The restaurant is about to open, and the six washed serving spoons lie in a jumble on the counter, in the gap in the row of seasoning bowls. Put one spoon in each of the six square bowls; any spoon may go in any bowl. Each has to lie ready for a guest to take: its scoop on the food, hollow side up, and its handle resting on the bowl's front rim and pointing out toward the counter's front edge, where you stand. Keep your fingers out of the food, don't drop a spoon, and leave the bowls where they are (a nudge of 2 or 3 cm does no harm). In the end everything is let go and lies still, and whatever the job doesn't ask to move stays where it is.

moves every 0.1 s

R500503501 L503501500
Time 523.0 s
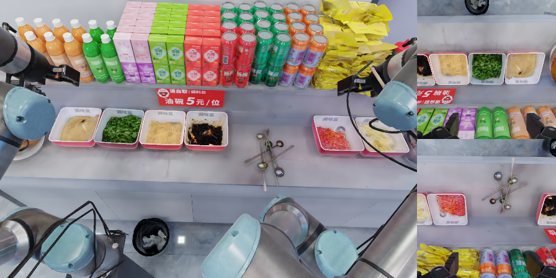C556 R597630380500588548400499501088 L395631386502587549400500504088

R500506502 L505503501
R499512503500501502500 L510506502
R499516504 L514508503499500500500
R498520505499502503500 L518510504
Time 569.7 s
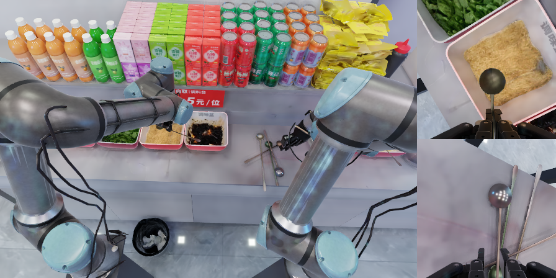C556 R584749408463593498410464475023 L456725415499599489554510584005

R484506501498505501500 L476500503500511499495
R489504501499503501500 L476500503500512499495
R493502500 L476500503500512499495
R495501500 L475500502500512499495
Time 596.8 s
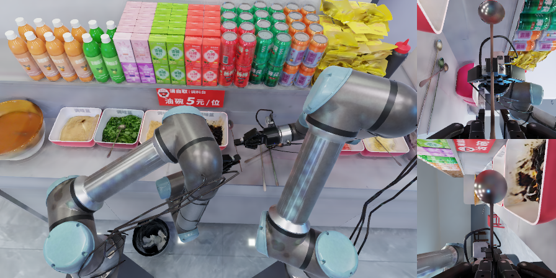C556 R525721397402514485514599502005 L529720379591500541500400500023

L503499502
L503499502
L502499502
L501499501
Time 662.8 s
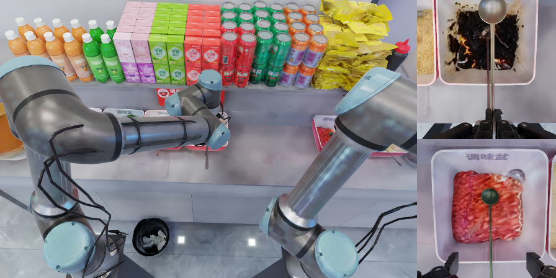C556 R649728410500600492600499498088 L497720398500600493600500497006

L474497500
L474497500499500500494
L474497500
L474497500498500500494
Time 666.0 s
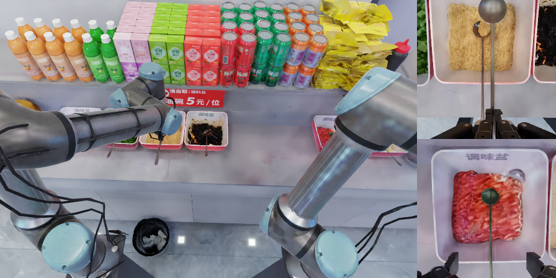C556 R649728410500600492600499498088 L450719400500599486600500497006

L474499499
L474498499499500500494
L474498500
L474498500498499500494
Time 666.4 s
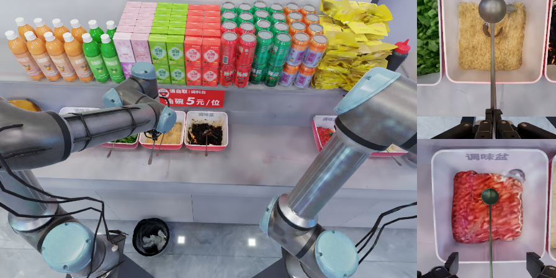C556 R649728410500600492600499498088 L444719400500599485600500497006

L475499500
L475499500
L475499500
L475499500
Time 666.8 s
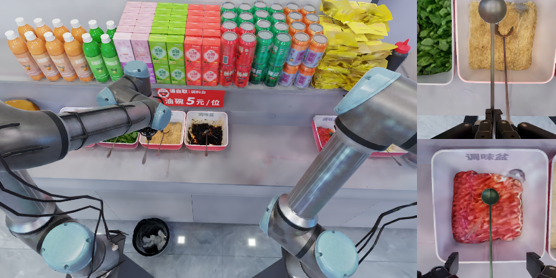C556 R649728410500600492600499498088 L438719400500599484600500498006

L474499500
L474499500499500500494
L474498500
L474498499
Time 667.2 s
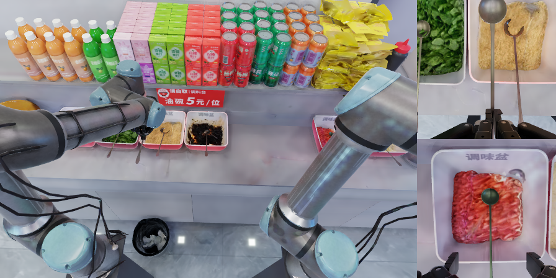C556 R649728410500600492600499498088 L432719401500599483600500498006

L474498499
L474499499499500500494
L474499500
L474499500
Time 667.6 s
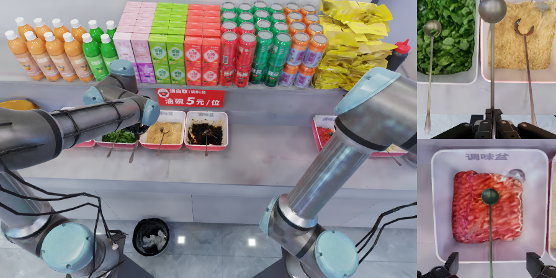C556 R649728410500600492600499498088 L426719401500598482600500498006

L474499500499500500494
L474499500
L474499500499500500494
L474498500
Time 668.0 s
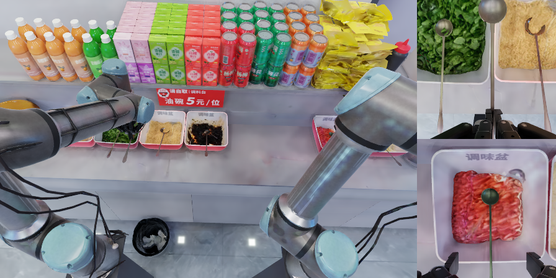C556 R649728410500600492600499498088 L420719401500598481600500498006

L475498500
L475498501499500500494
L475498501
L475498501
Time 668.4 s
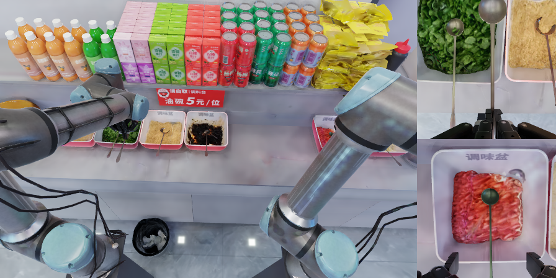C556 R649728410500600492600499498088 L414719401500598480600500498006

L475499501499500500494
L475499500
L474499500498500500494
L474499500
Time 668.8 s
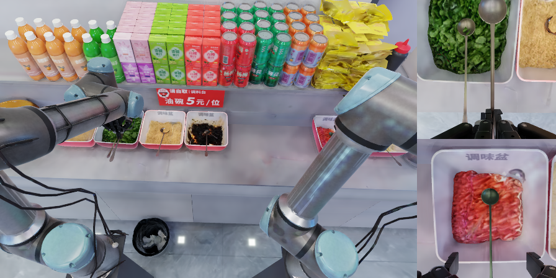C556 R649728410500600492600499498088 L408719401500598479600500498006

L475499500
L475499500
L475499501
L475499501
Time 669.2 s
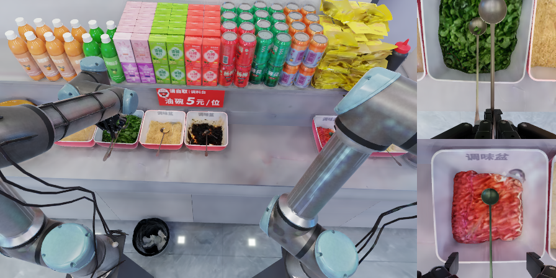C556 R649728410500600492600499498088 L403719401500598478600500498006

L474499501499500500494
L474499500
L474500500
L474500500498500500494
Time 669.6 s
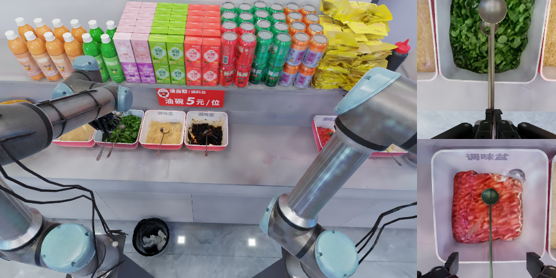C556 R649728410500600492600499498088 L397719402500597478600500498006

L475500500
L475499500
L475499500
L475499500
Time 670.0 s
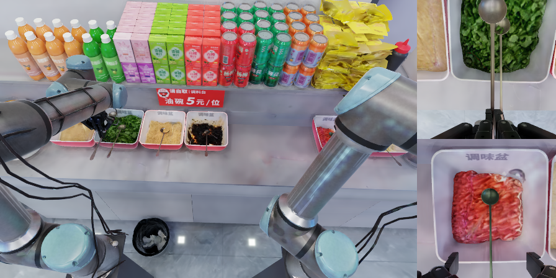C556 R649728410500600492600499498088 L391719402500597476600500498006

L474499501
L474499501499500500494
L474500501
L474500500
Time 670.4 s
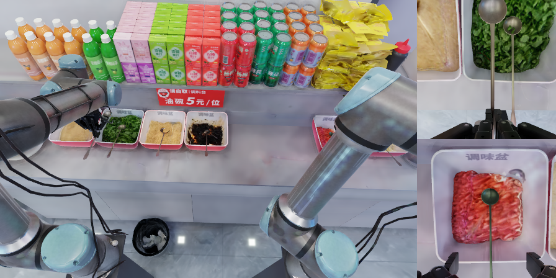C556 R649728410500600492600499498088 L385719402500597476600500498006

L475500500498500500494
L475500500
L475500500
L475501500
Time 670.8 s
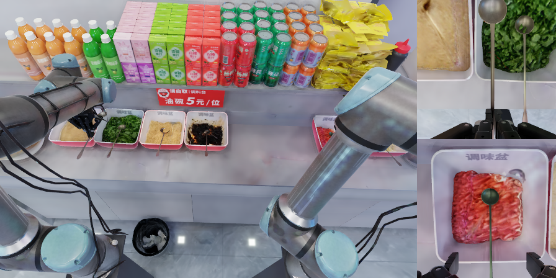C556 R649728410500600492600499498088 L379719402500597474600500498006

L474501500
L474502500
L474502500499500500494
L474502500
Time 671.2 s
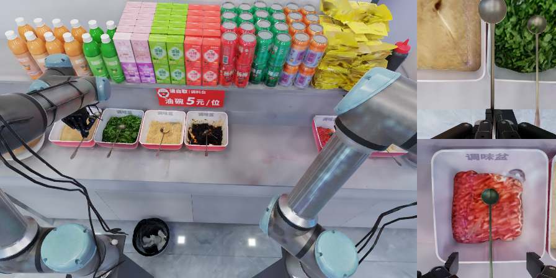C556 R649728410500600492600499498088 L373720403500597474600500498006

L475502500
L475503500499500500494
L475504500
L475505500498500500494
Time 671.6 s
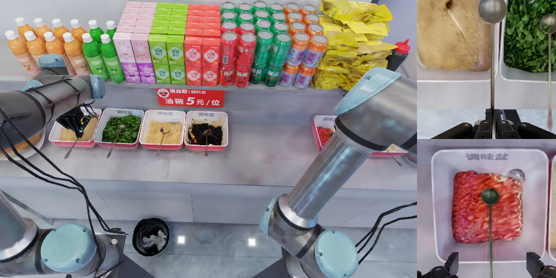C556 R649728410500600492600499498088 L367721403500596473600500498006

L475506500
L475506500
L476506500
L477508500
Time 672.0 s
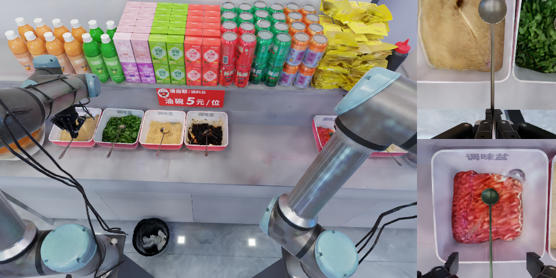C556 R649728410500600492600499498088 L361722403500596472600500498006

L477509500499499500494
L478511501
L478511501
L479512501499500501494
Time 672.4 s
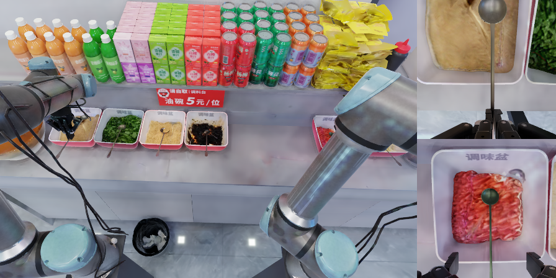C556 R649728410500600492600499498088 L356725403500596471600499498006

L480511501
L483509501
L486509500
L488509500
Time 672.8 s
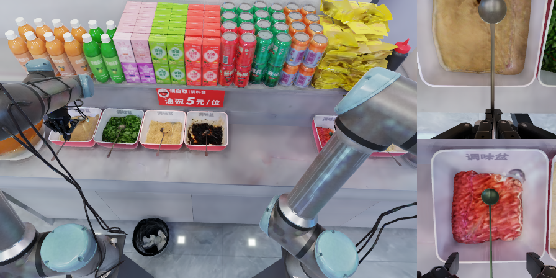C556 R649728410500600492600499498088 L352727403499595470600500498006

L489509500
L490509500
L490509501
L491508501
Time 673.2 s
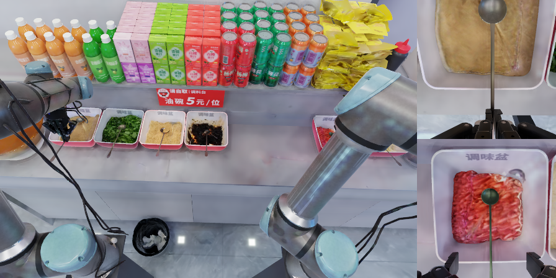C556 R649728410500600492600499498088 L350730403499595470600500498006

L492507501499500500494
L493506501
L494506500
L495504500
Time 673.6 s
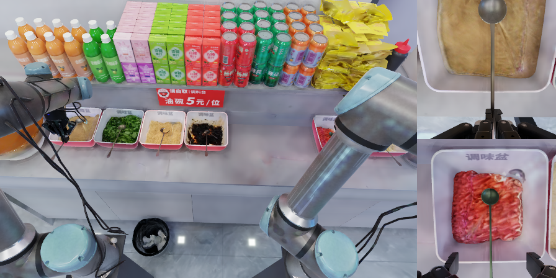C556 R649728410500600492600499498088 L349731404499595470600500498006

L496504500
L497504500
L497504500
L497504500
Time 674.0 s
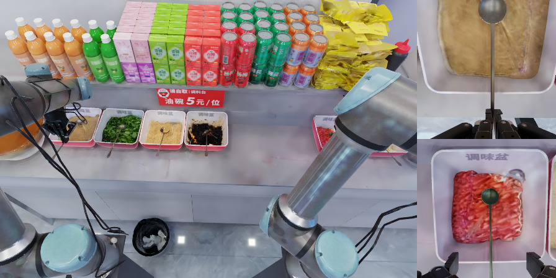C556 R649728410500600492600499498088 L348732403499595469600500498006

L497504500
L498504500
L498504500
L498504500
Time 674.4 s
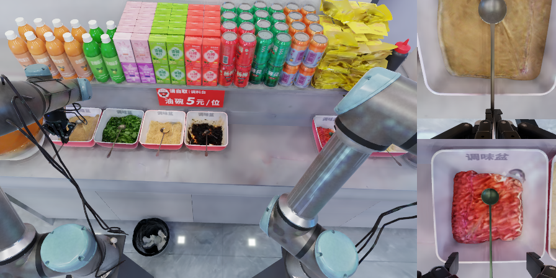C556 R649728410500600492600499498088 L348733404499595469600500498006

L498504499
L498503499
L499503499
L499504499
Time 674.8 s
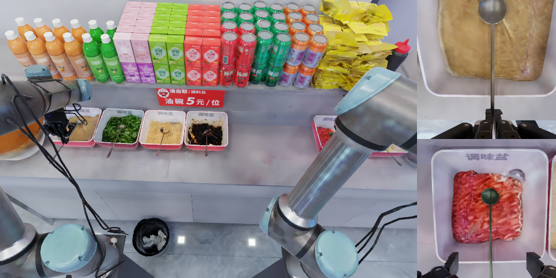C556 R649728410500600492600499498088 L347734404499595469600500498006

L499504499
L499504499
L499504499
L499503499
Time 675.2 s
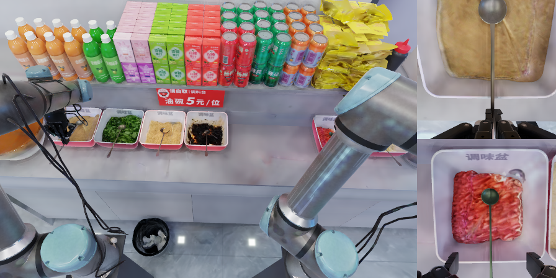C556 R649728410500600492600499498088 L347735404499595469600500498006

L499502499
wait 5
L500501500
L500503501
L500505501499500500494
L500505501
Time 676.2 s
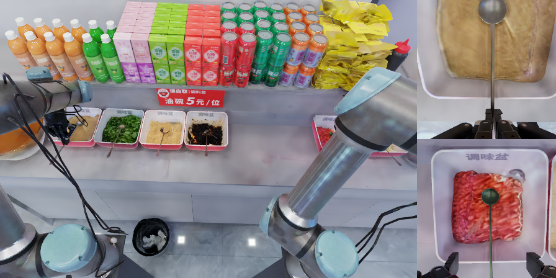C556 R649728410500600492600499498088 L347736403499595469600500498006

L500505501
L500504502
L501503502
L501502502
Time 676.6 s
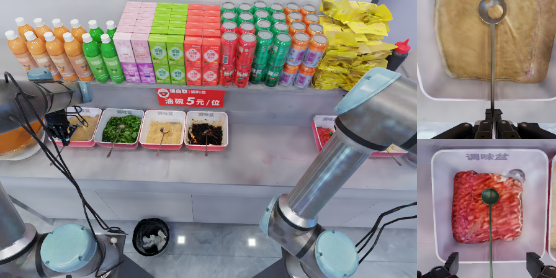C556 R649728410500600492600499498088 L347737403499595468600500498006

L501501502
L501500502500500500517
L501500501500500500517
L500500501500500500517
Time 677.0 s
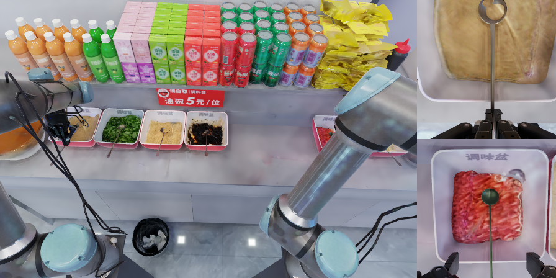C556 R649728410500600492600499498088 L347738404499595468600500498011

L500500501500500500517
L500500500500500500507
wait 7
L500499500
L500498501
L500493502
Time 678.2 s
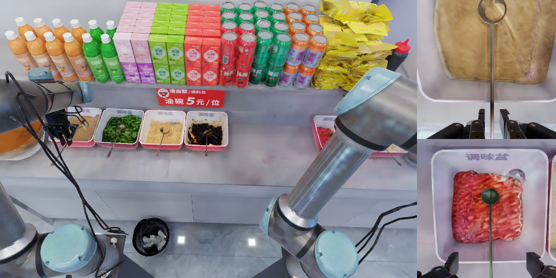C556 R649728410500600492600499498088 L347738404499595468600500498023

L500489503
L500483504
L500479503
L500477502
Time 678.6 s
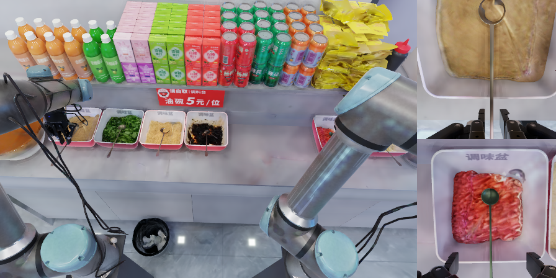C556 R649728410500600492600499498088 L347735404499595468600500498023

L500476499
L500476497
L500476494500500500540
L500477492500500500540
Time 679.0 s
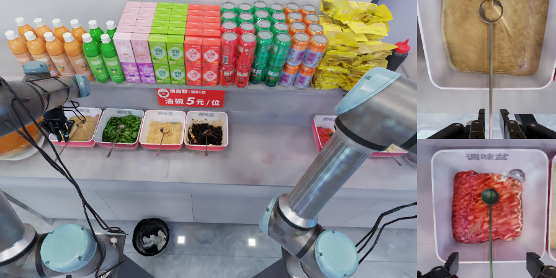C556 R649728410500600492600499498088 L347729403499595468600500498023

L499477491500500500540
L499477490500500500540
L499479491500500500540
L499483492500500500535
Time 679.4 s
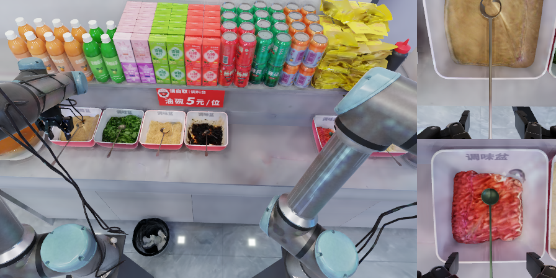C556 R649728410500600492600499498088 L347724401499595468600500498063

L499486493501500500525
L499491495501500500525
L499494497501500500513
L500496499
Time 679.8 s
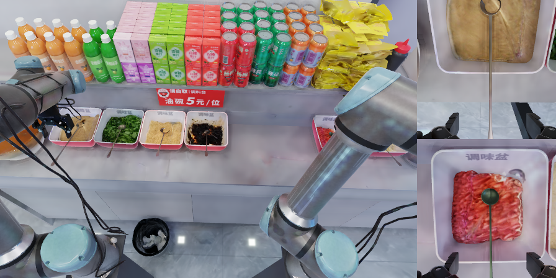C556 R649728410500600492600499498088 L347722399499595468600500498087

L500498500
hold
hold
hold
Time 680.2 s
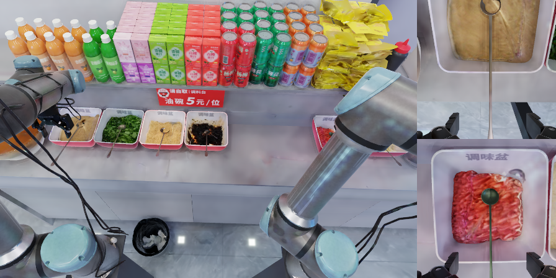C556 R649728410500600492600499498088 L347721399499595468600500498087

hold
hold
hold
hold
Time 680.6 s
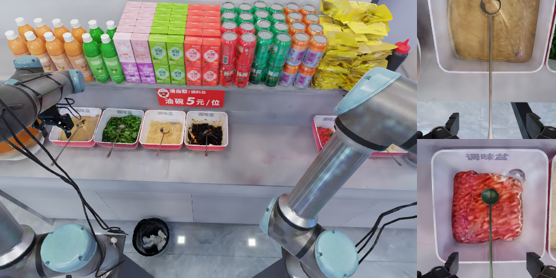C556 R649728410500600492600499498088 L347721399499595469600500498087

hold
hold
hold
hold
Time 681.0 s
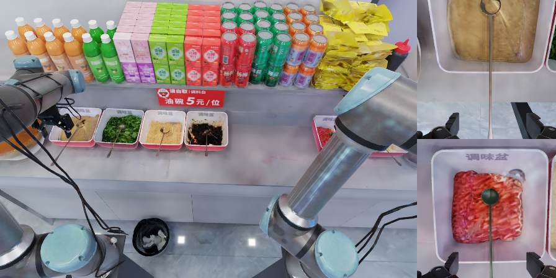C556 R649728410500600492600499498088 L347721399499595468600500498087

hold
hold
hold
hold
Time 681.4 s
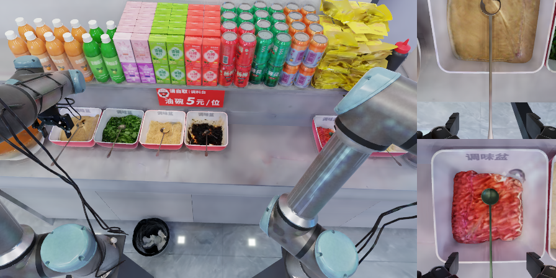C556 R649728410500600492600499498088 L347721399499595468600500498087

done
